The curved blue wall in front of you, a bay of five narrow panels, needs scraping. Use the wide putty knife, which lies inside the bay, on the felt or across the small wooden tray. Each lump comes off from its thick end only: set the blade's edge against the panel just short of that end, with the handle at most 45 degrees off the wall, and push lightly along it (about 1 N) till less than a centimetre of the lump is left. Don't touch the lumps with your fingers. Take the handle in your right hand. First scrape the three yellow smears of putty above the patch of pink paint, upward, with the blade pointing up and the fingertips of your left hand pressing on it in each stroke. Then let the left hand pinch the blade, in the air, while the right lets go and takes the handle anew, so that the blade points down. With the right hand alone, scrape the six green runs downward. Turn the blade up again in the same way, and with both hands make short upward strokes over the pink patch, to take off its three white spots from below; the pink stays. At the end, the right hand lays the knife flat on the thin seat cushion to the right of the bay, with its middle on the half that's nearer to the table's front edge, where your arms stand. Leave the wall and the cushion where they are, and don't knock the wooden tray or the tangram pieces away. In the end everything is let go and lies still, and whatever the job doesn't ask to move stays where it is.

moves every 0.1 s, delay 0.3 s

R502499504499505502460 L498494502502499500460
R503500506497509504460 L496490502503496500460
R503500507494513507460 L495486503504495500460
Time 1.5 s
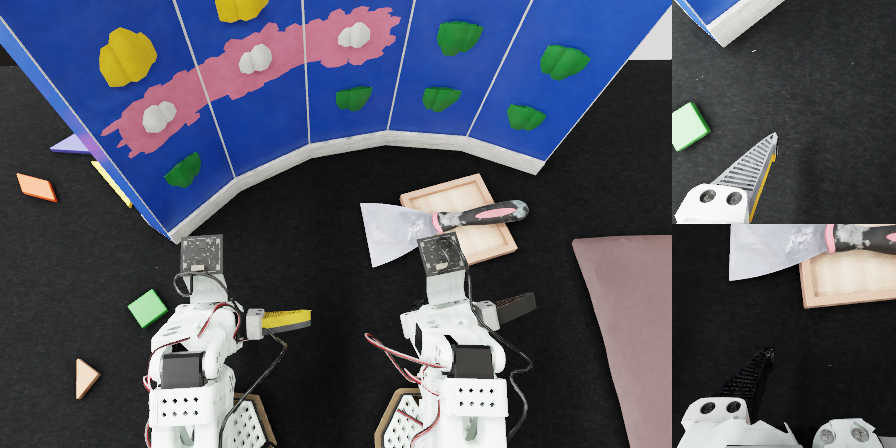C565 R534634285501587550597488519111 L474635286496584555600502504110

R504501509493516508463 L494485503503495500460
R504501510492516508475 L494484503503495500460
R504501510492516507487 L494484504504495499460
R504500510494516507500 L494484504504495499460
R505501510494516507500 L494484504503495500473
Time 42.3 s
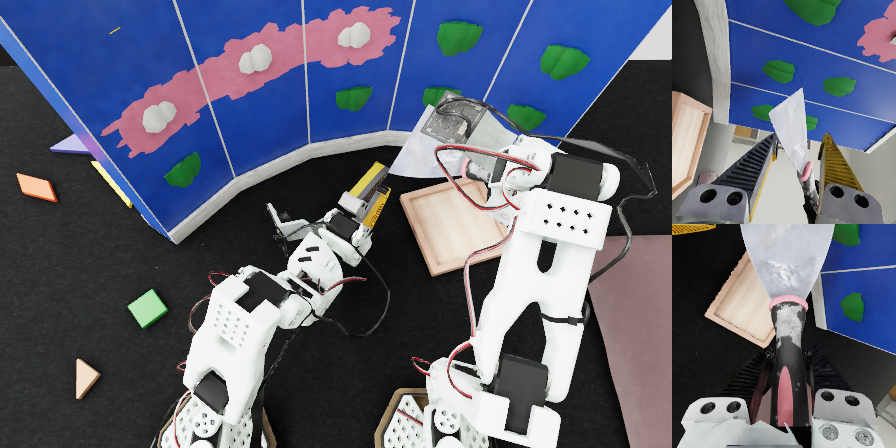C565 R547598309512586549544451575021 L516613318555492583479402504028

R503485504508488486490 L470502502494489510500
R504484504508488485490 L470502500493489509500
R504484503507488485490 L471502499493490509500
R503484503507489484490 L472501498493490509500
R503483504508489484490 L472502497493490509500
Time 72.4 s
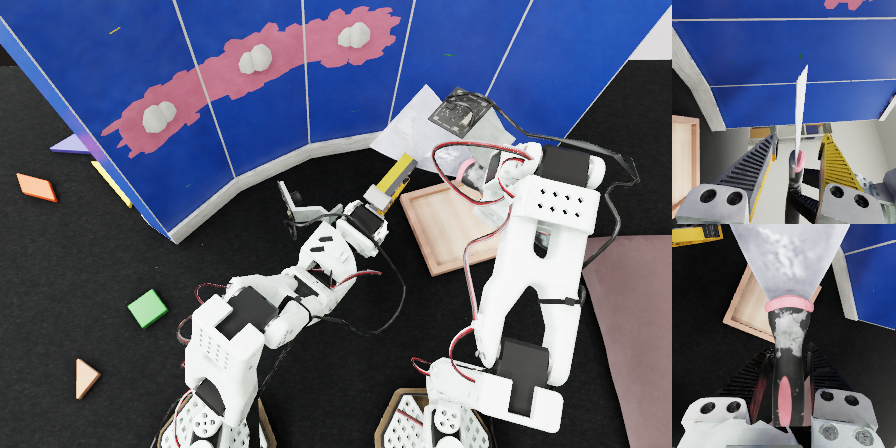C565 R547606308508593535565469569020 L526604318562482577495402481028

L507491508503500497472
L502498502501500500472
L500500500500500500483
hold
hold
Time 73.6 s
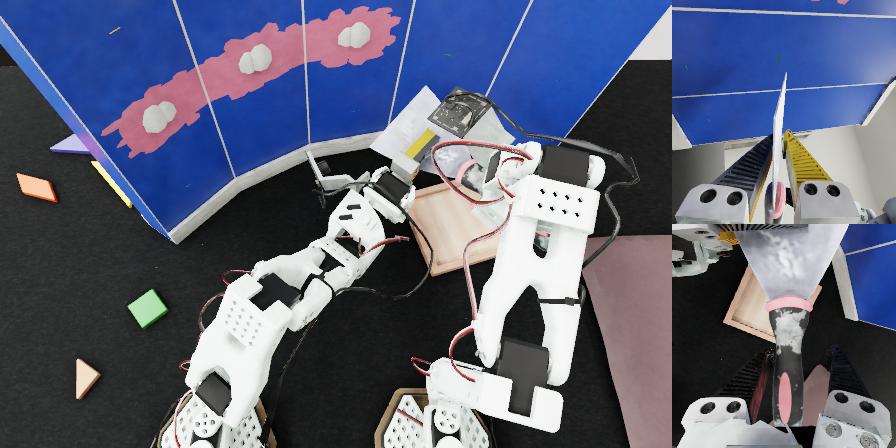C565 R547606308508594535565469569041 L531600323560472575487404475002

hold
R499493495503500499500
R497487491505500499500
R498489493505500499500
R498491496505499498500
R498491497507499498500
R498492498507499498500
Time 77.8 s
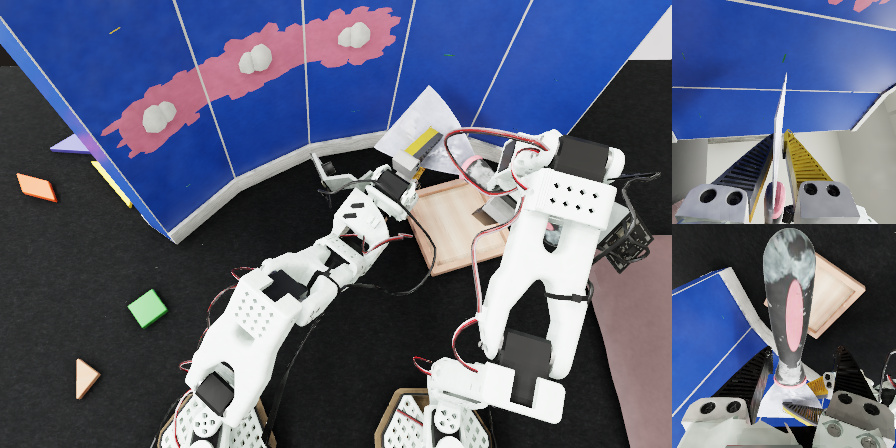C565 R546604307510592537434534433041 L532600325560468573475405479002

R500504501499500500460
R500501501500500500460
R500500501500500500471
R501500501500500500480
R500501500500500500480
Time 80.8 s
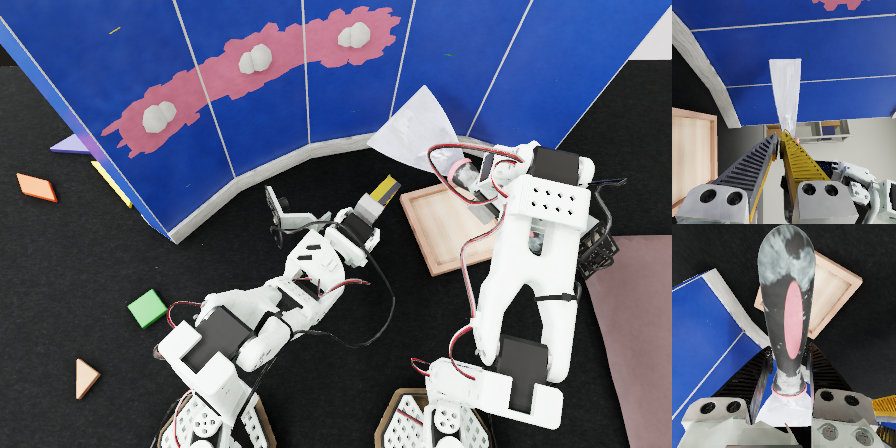C565 R542609309508591541427533440020 L520605312561497579515402485000

R487503506510505505490 L490496503502497521500
R487503506510505506490 L491497504502498521500
R487502506510504506490 L492497505502498521500
R486502507510504507490 L492498507501498521500
R486503507510504507490 L492499507501499520500
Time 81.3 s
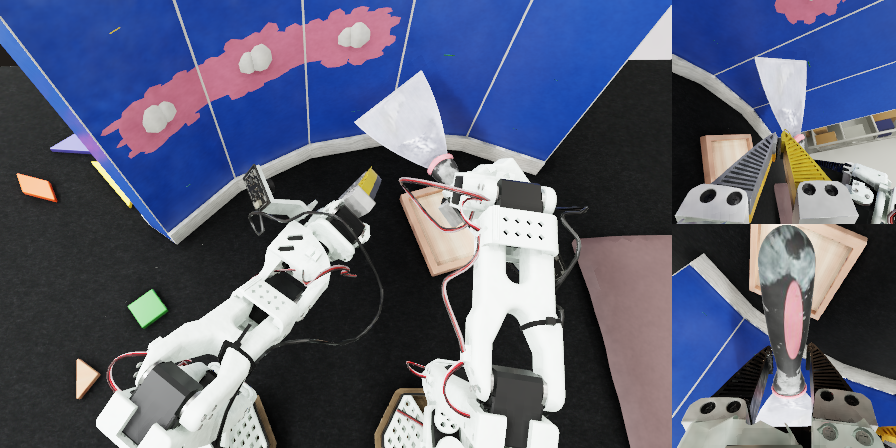C565 R536612311505584554419535454020 L516602313555512582548415480000

R486503507510504508490 L493500508500500521500
R486502506510504509490 L494501509499501521500
R485502507510503509490 L494501510499501521500
R484502508510502509490 L494502511499502521500
R484503507509502510490 L495505513498502522500
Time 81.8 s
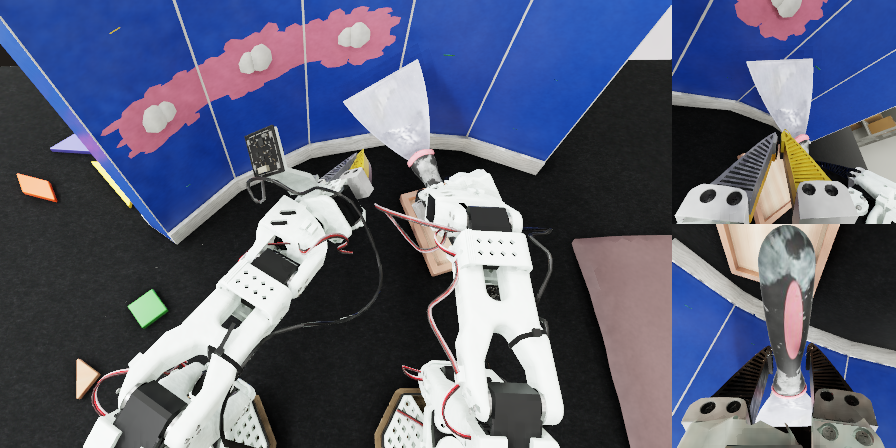C565 R530615314500575566411530466020 L514598316549526583574438475000

R483504507508502511490 L496506514497503521500
R483505507507502511490 L496506515497504521500
R483505507507502511490 L496506516497504521500
R483505506507501511490 L497506517497505520500
R485505506506501510490 L497507516496504517500
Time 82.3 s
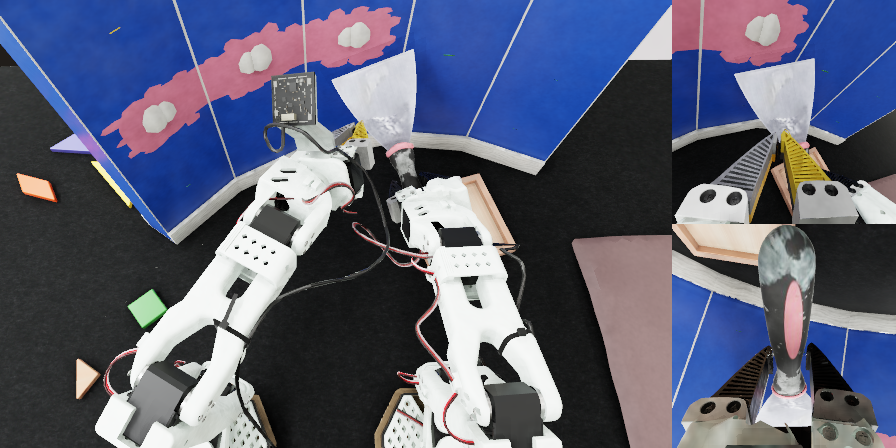C565 R523617318492563577405519474020 L513596321542539582589468469000

R488504504504500508490 L497508513496503513500
R490503503502500506490 L497508510496502511500
R492501503502500506490 L497509509496502509500
R492501503502500505490 L497509509496502508500
R492500503503500505490 L497510508495502509500
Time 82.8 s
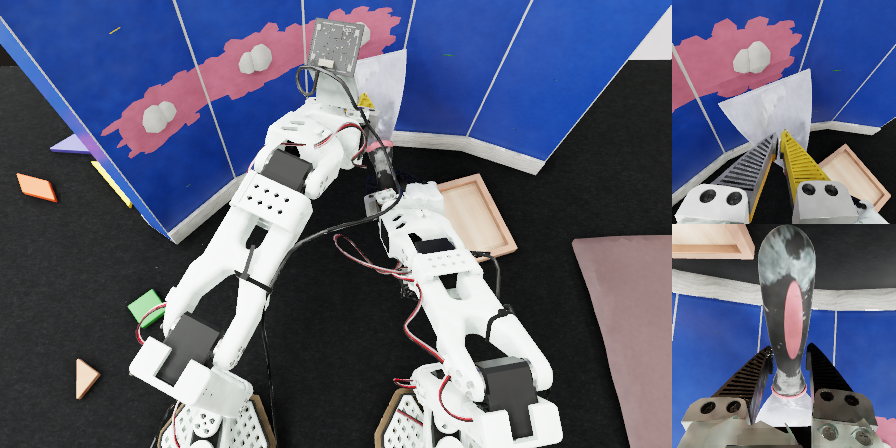C565 R517619321484554582403506477020 L513595328538549579592490462000

R492501503503500505490 L497510508496502508500
R493501503503500505490 L497509509496502508500
R496501502501500503490 L496510506496500506500
R498499501 L496509503496499503500
R498498500 L496510501496499503500
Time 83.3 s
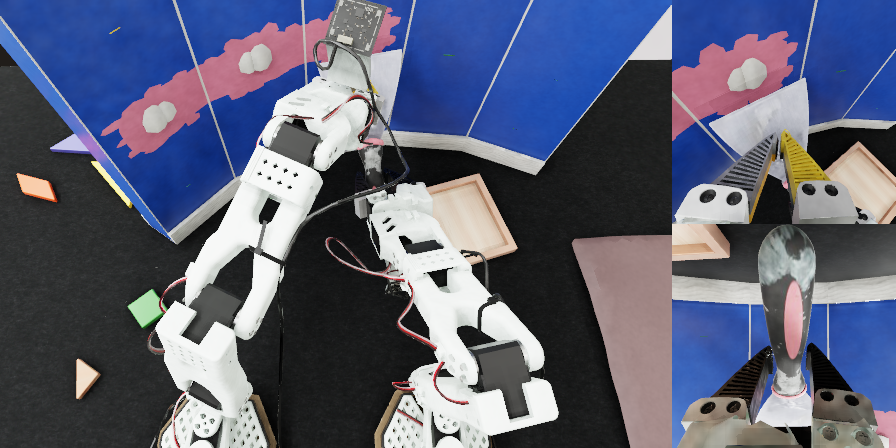C565 R514620322480550585403500478020 L514595332535553577591500458000

R498498501 L496509501497499502500
R498498501 L495510501496499503500
R499498500 L495510501496499503500
R499498501 L497507501497499502500
L499505500
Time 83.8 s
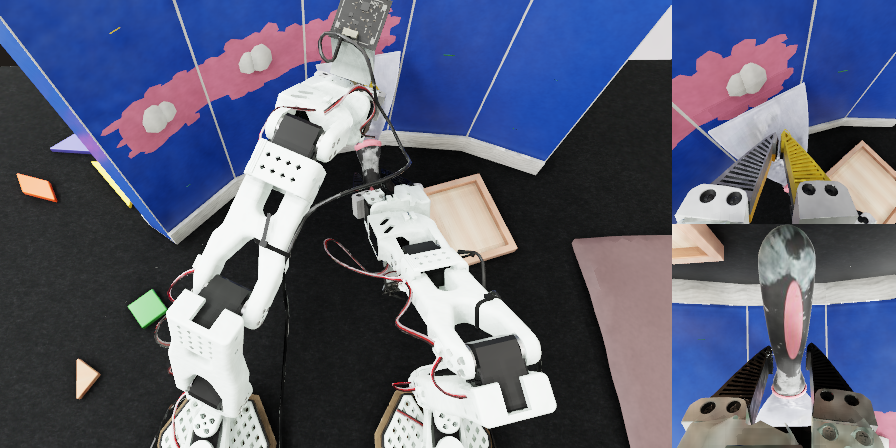C565 R513620322480550584403499478020 L513595332535554577591501458000

L499503500
hold
hold
hold
hold
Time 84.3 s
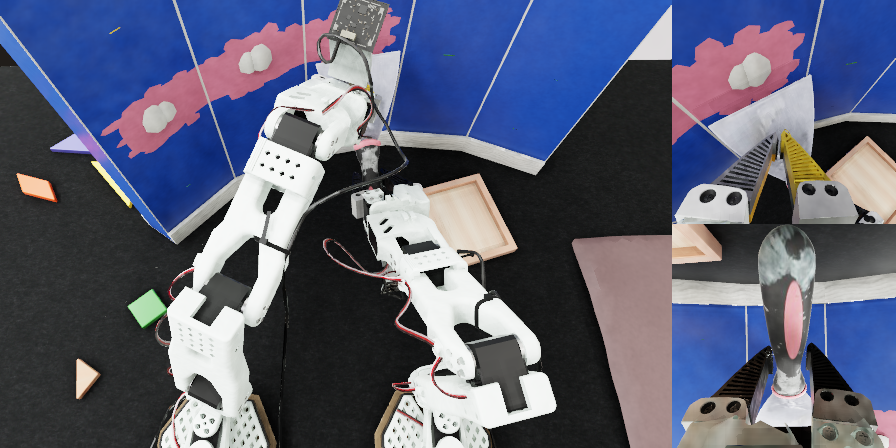C565 R513620322480550585403499478020 L513597333533556576591501459000

R498501504 L498503507502499499500
R497502508 L497505514505498498500
R496504509 L495508517505497498500
R497503509501499499490 L494509516503497499500
R498500505 L496513513500497500500
R499498502 L497514510499497499500
R500488500 L498504506502498498500
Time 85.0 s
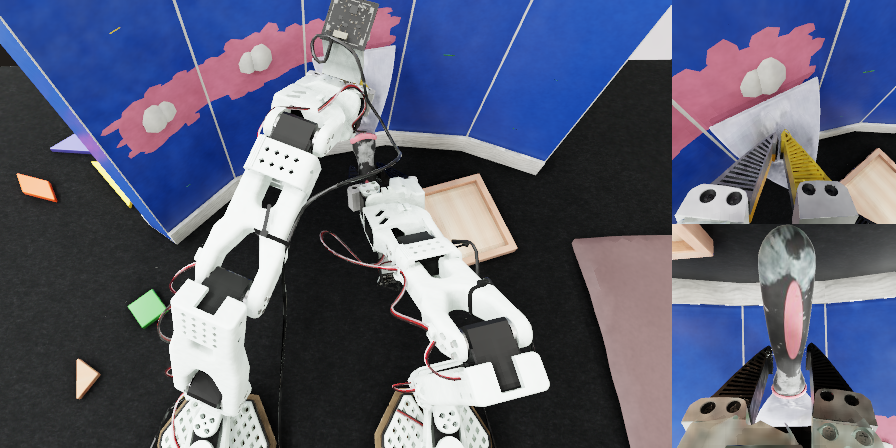C565 R512621325479549584403498477020 L511601338531554578593502462000

R501480499 L498497503504499498500
R500471501 L498490502505499498500
R499465503504500501490 L497483502507499497500
R499461504506500501490 L497477501509499497500
R499459504508500501490 L498475501509499497500
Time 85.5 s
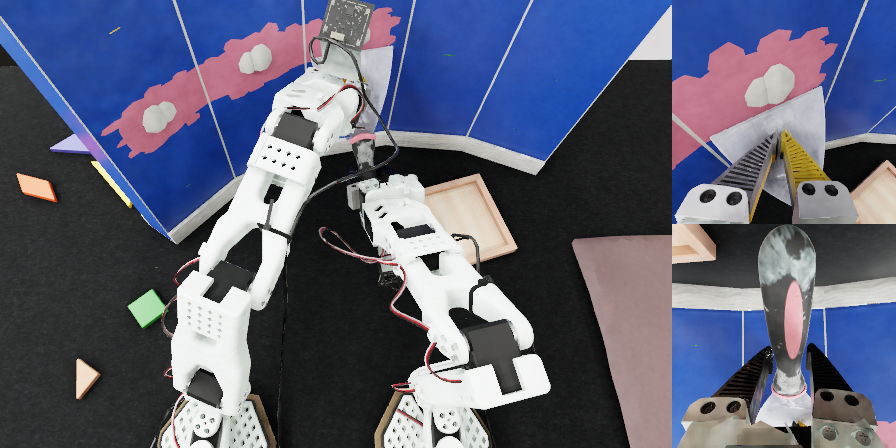C565 R512620324480557580403498477020 L511600340532548582593502463000

R499466505509500502490 L502471493508501497500
R499473506510500502490 L504467485507503497500
R496484496509498501490 L502476473502504499500
R494494487506496501490 L500487465496504501500
R494507481501495499490 L499493463493504503500
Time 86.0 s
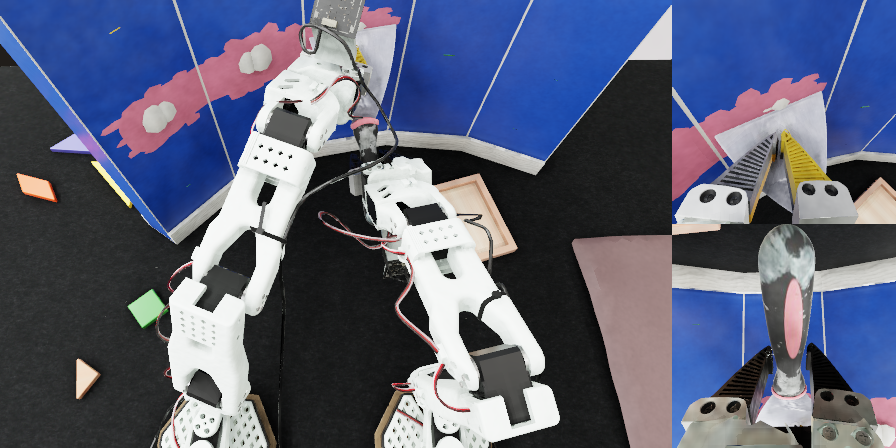C565 R512610325480555581403498477020 L510588339533536587593502463000

R486512484501492499490 L487500473492499503500
R478513487502489500490 L476508481491494503500
R484511492500492499490 L483507490494495501500
R486512494499493499490 L482508495495494501500
R483513494500492499490 L479511496494493502500
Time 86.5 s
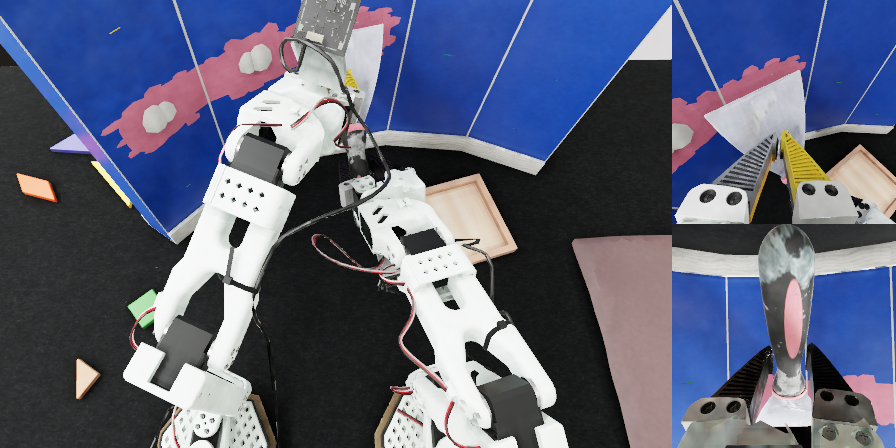C565 R506611318470548582406499466020 L505588324532550581593502462000

R483514493499492498490 L479511497494493501500
R487511496500494499490 L484507498496494500500
R489509497500495499490 L487506499497494500500
R491508497500496498490 L488505500498495500500
R493507498500496499490 L490503500498496500500
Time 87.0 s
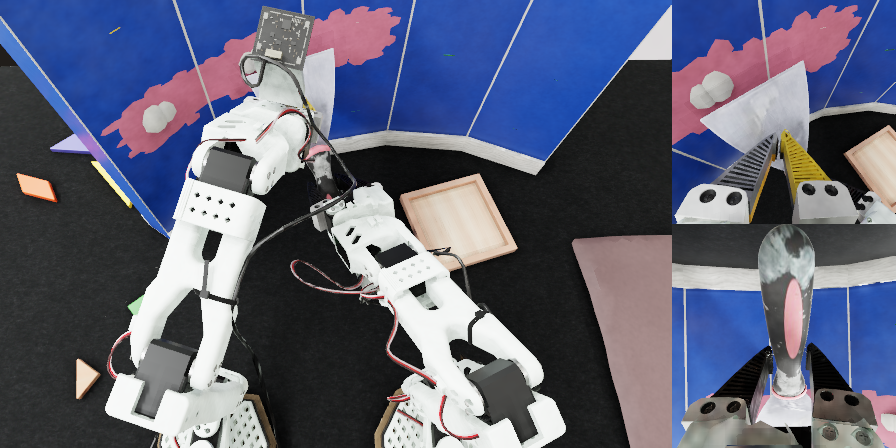C565 R498615316461548579410499456020 L496594323521559578596502472000

R494505499500497499490 L492501500499497500500
R495505499500497498490 L494501500499497500500
R495503499 L494502500499497500500
R495503499501498499490 L494502500499497500500
R495503499501498499490 L494503500499497500500
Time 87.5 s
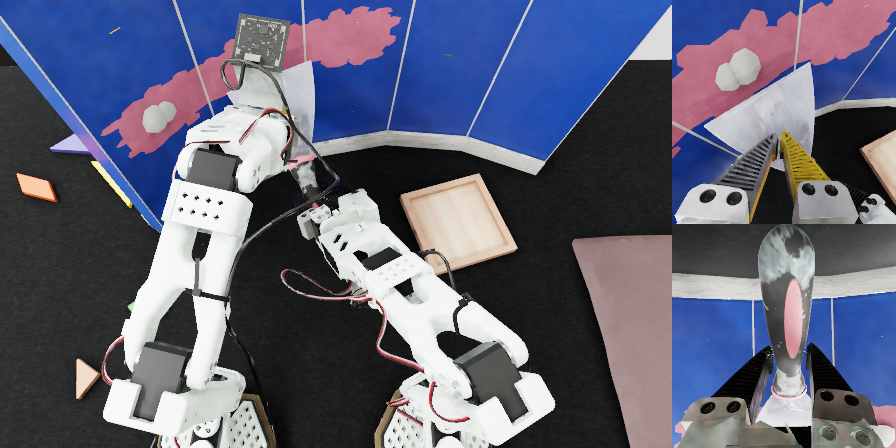C565 R495619315458550576412499452020 L492596324516563576598502478000

R497502500 L496501500
L499499499
L500497500
L500498500
L500497500
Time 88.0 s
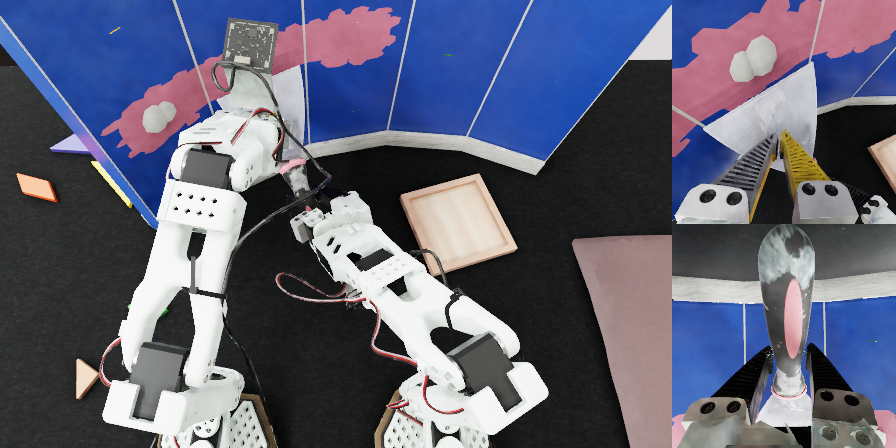C565 R493620315456550575414499450020 L489598324513565575598502481000

L500497500
L500498500
hold
hold
hold
hold
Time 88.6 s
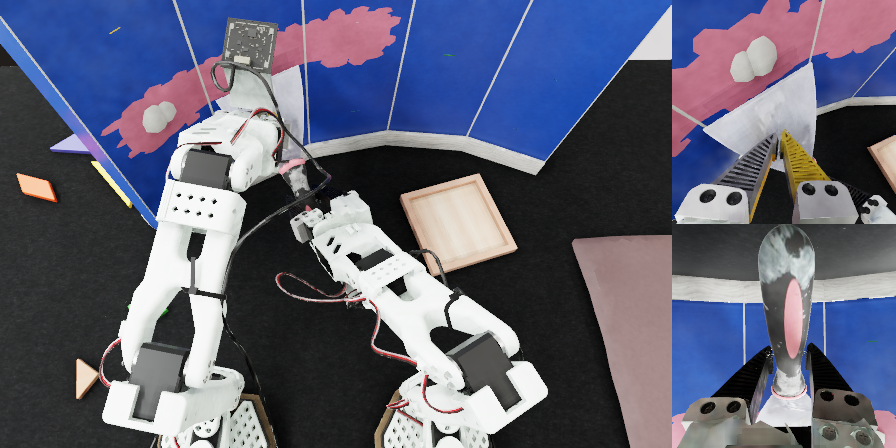C565 R493620315456549575414500449020 L489598324513565575598502481000

R498501503 L497500507502499500500
R496502507 L495502515503497500500
R495504508 L493505517503496499500
R495504508 L493508516501496500500
R498501504 L493512512498497500500
R500498501 L494517509495497500500
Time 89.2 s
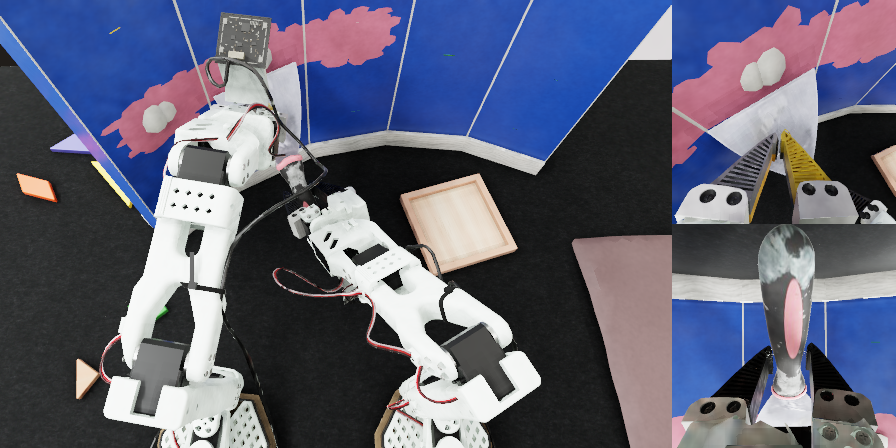C565 R492620317456549575414500449020 L487598327511562578599502484000

R500489499 L497507504495498500500
R501480499 L498501501495499500500
R500472500 L497493501496499500500
R499467501503500501490 L498484502499499500500
R499465502504500502490 L499481502
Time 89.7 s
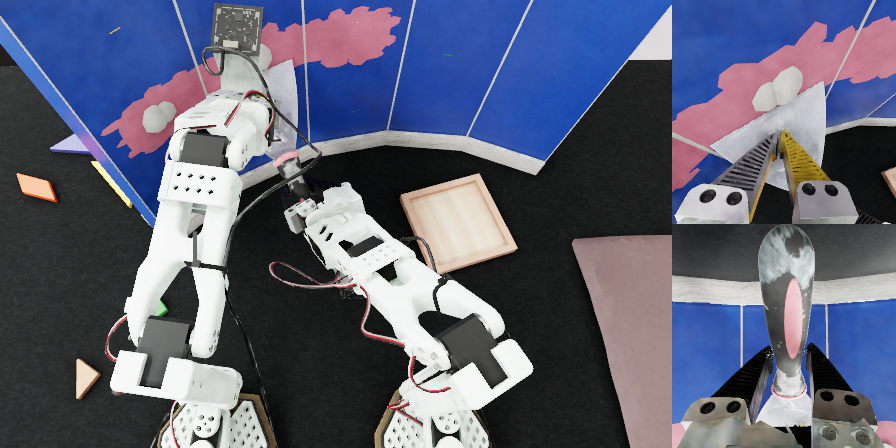C565 R492620317457554573414500449020 L486599330509562578599502487000

R498461503506500503490 L500479502502500500500
R498468503507500504490 L505475496506502500500
R498477503507500504490 L509473488509504499500
R499485502505500503490 L508484491506504500500
R500498492502498501490 L508493481501504500500
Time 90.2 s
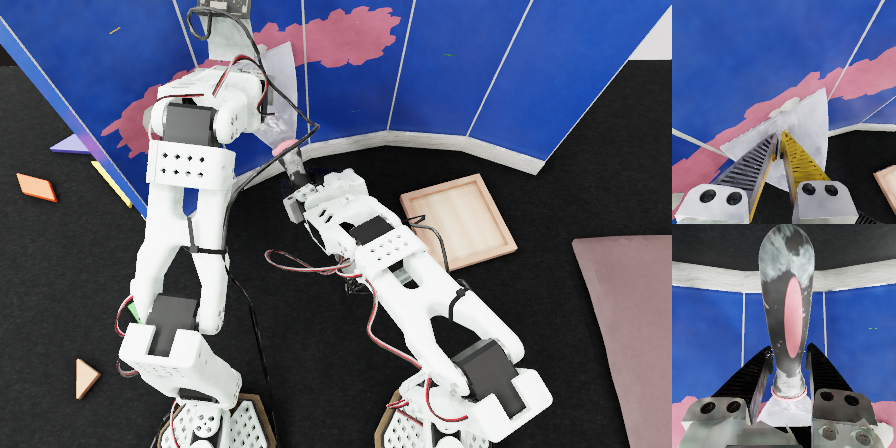C565 R492611317458556571414500449020 L485589330509561579599502488000

R500505483500497500490 L508499470497505500500
R500507479500496500490 L510497464497506500500
R492512479499493499490 L496507472497500500500
R484516479499490499490 L483514478498494500500
R480518480499489498490 L476520484498490500500
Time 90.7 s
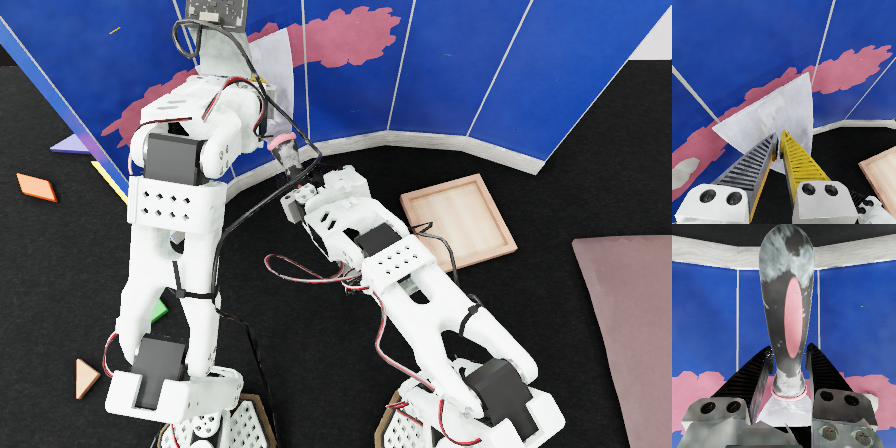C565 R491608313454551573416500446020 L488583319514557581598502482000

R483518483498490498490 L477519489498490500500
R487516487497493497490 L482516492498492500500
R490512491498494498490 L485512495499493500500
R491509493499495499490 L487510497499493500500
R493508494499496499490 L489509498499494500500
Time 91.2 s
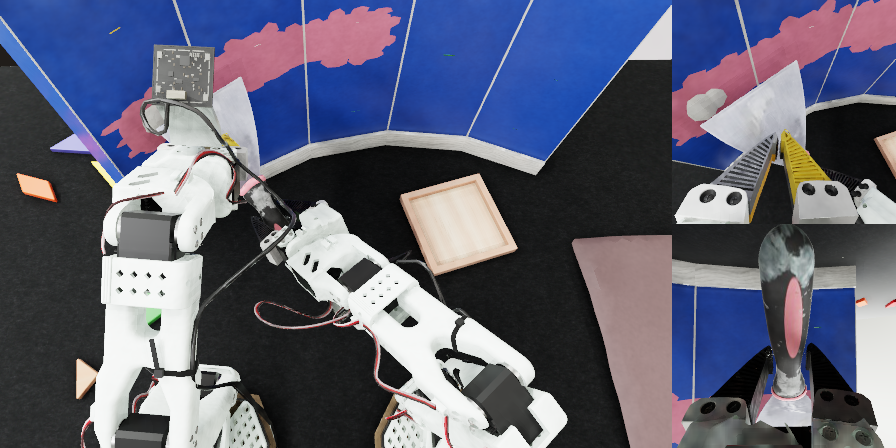C565 R483615304443552563426501433020 L479592310503562579600502495000

R494508495499497499490 L491507499500495500500
R496506496 L493505499500496500500
R496505497499498499490 L494504499500497500500
R496505497 L494503500500497500500
R496505497499498499490 L494504500500496500500
